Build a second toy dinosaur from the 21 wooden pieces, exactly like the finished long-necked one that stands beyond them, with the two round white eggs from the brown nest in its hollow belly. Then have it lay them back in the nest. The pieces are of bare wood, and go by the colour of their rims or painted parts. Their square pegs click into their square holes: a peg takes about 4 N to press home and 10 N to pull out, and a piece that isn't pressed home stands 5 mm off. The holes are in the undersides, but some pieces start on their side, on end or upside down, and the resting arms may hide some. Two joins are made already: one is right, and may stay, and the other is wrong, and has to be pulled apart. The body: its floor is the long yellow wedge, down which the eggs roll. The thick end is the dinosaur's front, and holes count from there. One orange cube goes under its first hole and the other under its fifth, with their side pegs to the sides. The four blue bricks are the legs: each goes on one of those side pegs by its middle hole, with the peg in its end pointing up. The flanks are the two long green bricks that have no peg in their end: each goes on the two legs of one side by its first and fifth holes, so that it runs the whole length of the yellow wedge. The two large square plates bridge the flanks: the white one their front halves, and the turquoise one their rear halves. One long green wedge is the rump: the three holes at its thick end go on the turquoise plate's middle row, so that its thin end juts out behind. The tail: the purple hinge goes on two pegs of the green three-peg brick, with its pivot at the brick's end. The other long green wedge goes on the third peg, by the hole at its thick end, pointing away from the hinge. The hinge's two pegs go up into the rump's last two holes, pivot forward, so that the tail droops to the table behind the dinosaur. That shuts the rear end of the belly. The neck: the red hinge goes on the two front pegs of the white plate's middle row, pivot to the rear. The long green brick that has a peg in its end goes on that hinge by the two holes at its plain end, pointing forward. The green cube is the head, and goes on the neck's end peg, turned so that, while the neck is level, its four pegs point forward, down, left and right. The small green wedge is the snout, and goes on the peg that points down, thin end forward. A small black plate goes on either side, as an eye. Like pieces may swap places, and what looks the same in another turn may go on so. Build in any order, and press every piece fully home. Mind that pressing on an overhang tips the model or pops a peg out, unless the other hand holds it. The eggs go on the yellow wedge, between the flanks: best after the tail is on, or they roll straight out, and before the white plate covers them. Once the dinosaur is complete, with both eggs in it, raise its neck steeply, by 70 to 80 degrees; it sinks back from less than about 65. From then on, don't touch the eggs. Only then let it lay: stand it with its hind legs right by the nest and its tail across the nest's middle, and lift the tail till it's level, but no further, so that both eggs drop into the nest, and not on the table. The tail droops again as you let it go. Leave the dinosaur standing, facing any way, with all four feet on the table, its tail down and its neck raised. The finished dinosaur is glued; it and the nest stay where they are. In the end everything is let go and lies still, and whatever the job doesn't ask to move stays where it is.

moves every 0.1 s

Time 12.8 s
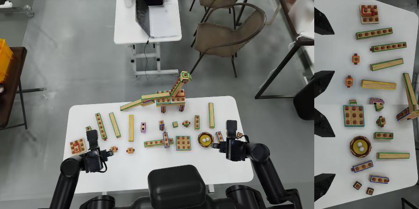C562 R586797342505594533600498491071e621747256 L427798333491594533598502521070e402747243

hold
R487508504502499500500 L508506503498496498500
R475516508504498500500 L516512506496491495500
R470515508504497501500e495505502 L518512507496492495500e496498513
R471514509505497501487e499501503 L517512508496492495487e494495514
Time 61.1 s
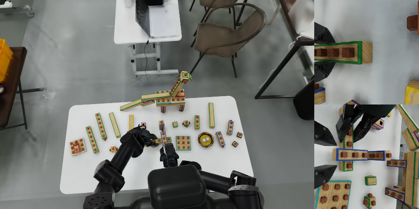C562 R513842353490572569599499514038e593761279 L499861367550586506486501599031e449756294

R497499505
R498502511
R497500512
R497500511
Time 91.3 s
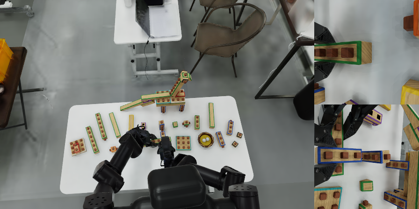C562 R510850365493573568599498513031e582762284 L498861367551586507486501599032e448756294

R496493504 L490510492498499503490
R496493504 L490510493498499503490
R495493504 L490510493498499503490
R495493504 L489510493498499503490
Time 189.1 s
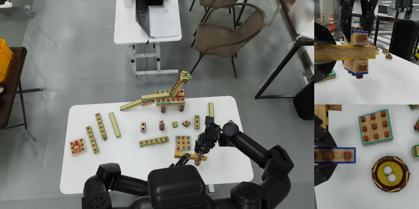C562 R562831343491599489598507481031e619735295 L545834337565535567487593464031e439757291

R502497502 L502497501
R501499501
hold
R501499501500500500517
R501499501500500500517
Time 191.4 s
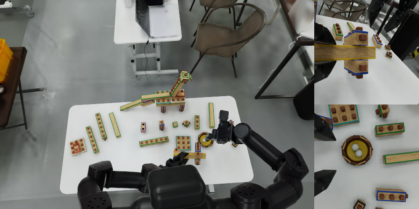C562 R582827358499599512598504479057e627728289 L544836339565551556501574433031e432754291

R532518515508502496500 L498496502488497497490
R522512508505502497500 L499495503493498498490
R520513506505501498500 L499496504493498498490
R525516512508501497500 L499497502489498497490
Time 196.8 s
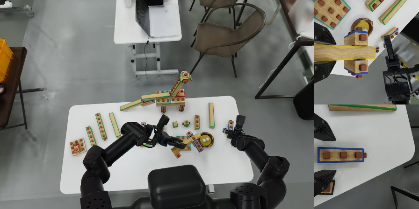C562 R620857384513587548596500473057e615742290 L539822351584554490531438428031e436747302

R500507505
R501505506
R501505506
R501505506
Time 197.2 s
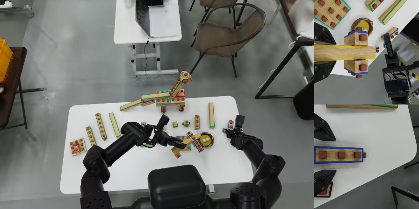C562 R621860386513587548596500473057e611743293 L539822351584554490531438428031e436747302

R500504505
R500501503500499500460
R500499503501499500460
R501498502500500499460
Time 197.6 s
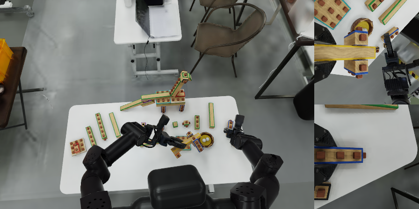C562 R621861387513587548596501473031e610744294 L539822351584554490531438428031e436747302

R501499501500500499469
R500499501500500500470
R499499501501500500470
hold
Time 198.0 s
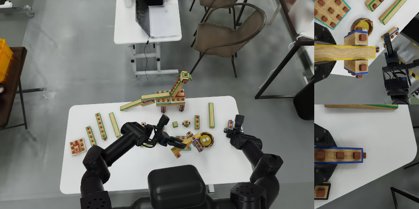C562 R620861387513586549596500473031e610744294 L539822351584554490531438428031e436747302

hold
R502499500
R502499500
hold
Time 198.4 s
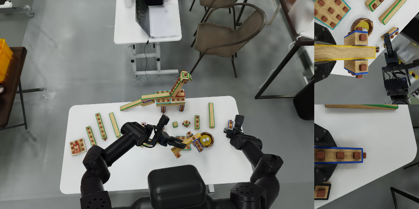C562 R620861387513586549596500473031e611744293 L539822351584554490531438428031e436747302

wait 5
R497486498501499500490 L491492499499498500490
R493471495502498500490 L482485499498497500490
R495469495502497500490 L478486501
R492471492503496500490 L478486501499497500490
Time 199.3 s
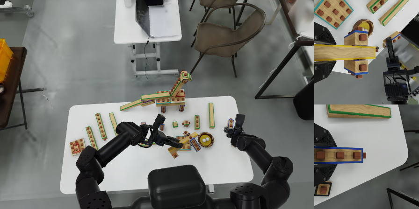C562 R618851385512585551597501476031e620739288 L533817350584553491533436430031e429745300

R486471488504495500490 L478483500498497499490
R483471486505494500490 L476482500497496499490
R490482489503496500490 L483490500498497500490
R490482489503496500490 L503503499
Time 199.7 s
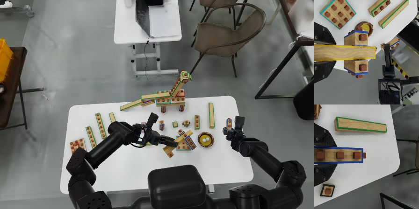C562 R612841381508582557598502482031e628733281 L527812350585552493535434434031e423744298

R486475489505495500490 L519513497
R482470487506494500490 L526516495
R490482490503496500490 L517512495
R489482490503496500490 L516512496
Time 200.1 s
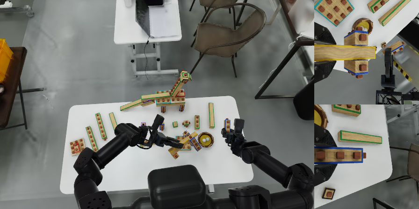C562 R607831377504578562599503489031e633726276 L535816350585552493535434434031e429747299

R486474489505495500490 L520515498
R482470486506494500490 L525517495
R490482490503496499490 L517512495
R489483489503496499490 L506506497
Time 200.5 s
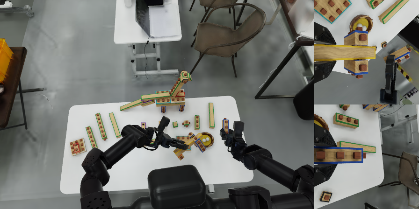C562 R601821373500574568600504495031e637719272 L542821349585552493535434434031e435749300

R485476487504494499490 L500503500
R481472484505493500490 L499502500
R489482489503496500490
R489484489503496500490
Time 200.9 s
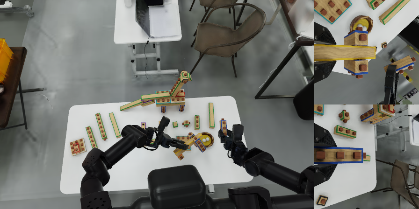C562 R595812368495569572600504503031e640712269 L542821349585552493535434434031e436749300

R485477488505495500490
R481473485505494500490
R488483488503496499490
R486486487504495499490
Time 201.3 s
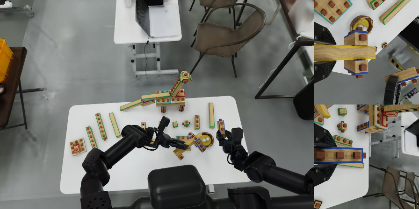C562 R589803364490564576599503510031e641706268 L542821349585552493535434434031e436749300

R480483484506493500490
R475482479506492500490
R485490485504495500490
R483497484505494500490
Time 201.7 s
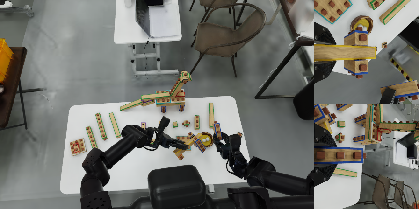C562 R582796358483557581598502519031e642704266 L542821349585552493535434434031e436749300

R476498481507492499490
R471502476507491500490
R470508476507491501490
R473516477507492500490
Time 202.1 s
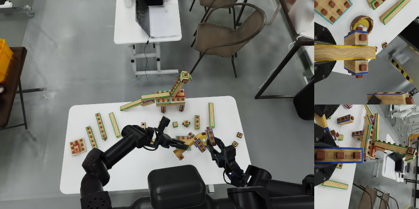C562 R571796349472547584595498532031e641709265 L542821349585552493535434434031e436749300

R473519477507492500490
R483513485504495501490
R485515486503495500490e494522489
R479517484506493500490e490529487
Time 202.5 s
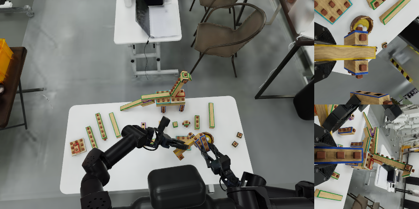C562 R563801343464539585591495541031e639718262 L542821349585552493535434434031e436749300

R476525478506493500490
R484519485504496500490
R483517487504496500490
R478518485506493500490
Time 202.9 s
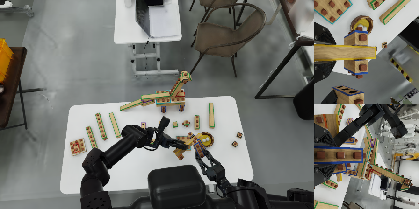C562 R555808337457532585588491548031e634729258 L542821349585552493535434434031e436749300

R475523480506492500490
R484516487504495500490
R484516489504496500490
R481516489505495500490
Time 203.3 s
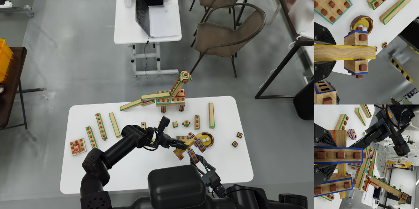C562 R548815331450526583583487554031e629738256 L542821349585552493535434434031e436749300

R481518489504495500490
R484514492504495500490
R488510495504496500490
R490509499502498500490
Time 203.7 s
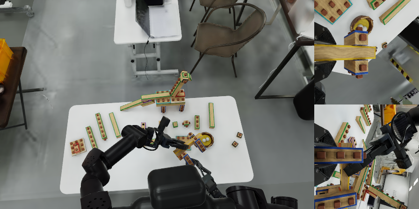C562 R543820327446522581580485558031e623744255 L542821349585552493535434434031e436749300

R492508502501498500490
R492506502
R494506502502499500490
R493506502
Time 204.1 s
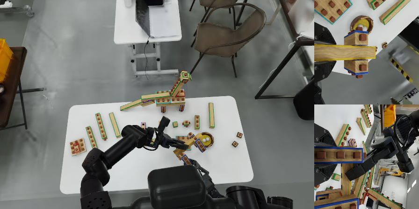C562 R540823328445521581579484559031e620748255 L542821349585552493535434434031e436749300

R494506502
R493505502501498500490
R495503501
R498501502
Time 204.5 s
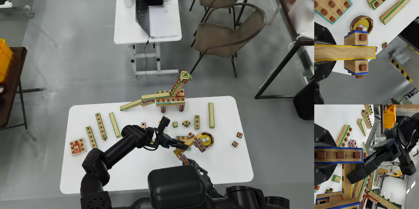C562 R539825328444520580579483559031e618749255 L542821349585552493535434434031e436749300

R498499501
R498499500
R498500500
hold
hold
R498499500
R498499500
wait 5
R497502501500501500490
R495503501499502500490
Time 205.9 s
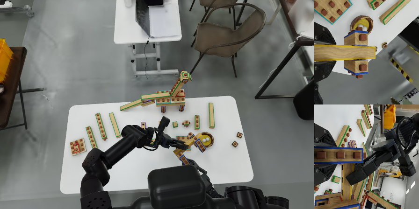C562 R538825328444520580579483559031e618750255 L542821349585552493535434434031e436749300

R496503502
R498502503
R500502502
hold
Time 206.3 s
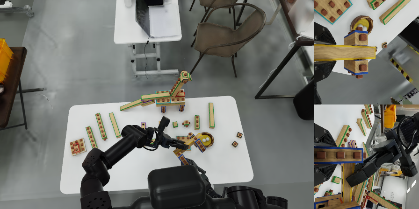C562 R537826329445520581579484559031e617751255 L542821349585552493535434434031e436749300

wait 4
R500500501
R500501502
R500501502
R499501502
R499501502
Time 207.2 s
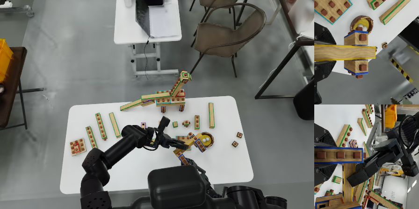C562 R537826330445521581579484559031e616751256 L542821349585552493535434434031e436749300

R499501502
R499501502
R499501502
hold
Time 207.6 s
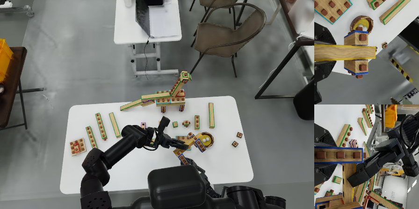C562 R537827330445521581579484558031e616752256 L542821349585552493535434434031e436749300

hold
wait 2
R499501502
R498504504
R498503504501500499490
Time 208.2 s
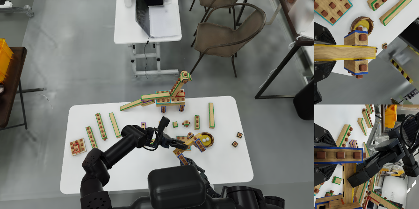C562 R536828331445520581579484559031e615752256 L542822349585553493536434434031e436749300

R499503504 L501498499
R499503504 L502498499
R498504505 L502498499
R497505506500500501490 L502498499
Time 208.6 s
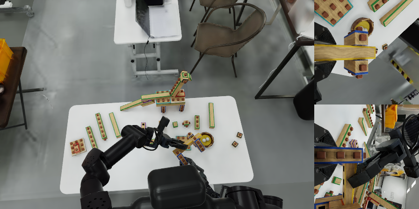C562 R535829332444520581579483559031e613754257 L541822350584553494536435434031e435749300

R499504505 L503497498
R499504505 L504496497
R500500500 L505495496
R500500500 L506495495
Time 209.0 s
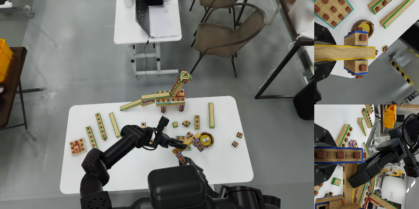C562 R534829332444519581579484559031e612755257 L540823350584554494537435434031e435749300

R501500499 L506495495
L506496495
R503498497 L506496495
R505496495 L506496495
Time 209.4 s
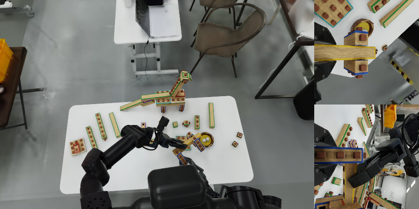C562 R535829332444520581579484558031e613754257 L541822350584553494536435434031e435749300

R506495494499500498490 L505496496
R506495493 L502499497
R504497495
R502500497 L499502500
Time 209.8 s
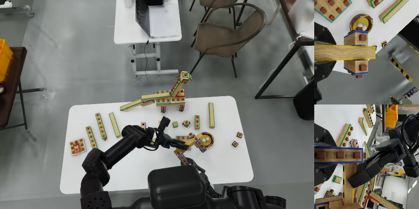C562 R537827331445521581579483559031e616752256 L543821348585552492534433434031e436749300

L498502502
L498503502
L497503502
L497502502
L497502502
L497502502
L497502502
L497502502
L497502503
L497502503
L497502503
L497503503
L497503503
L497502503
L497502503
L497502503
L497502503
L497502503
L497502503
L497502503
R499499501500501500517 L497501502
R499499502500501500517 L498501502
